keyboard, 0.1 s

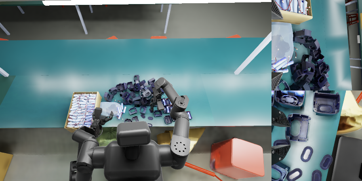R 164 1248 542, 5 98 -17, -97 1 -24, 43. L -256 1087 472, 10 56 82, 99 3 -14, 108. Camera 1317, -1 86 52, 100 1 0

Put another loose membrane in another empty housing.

R> f1 w3 x1
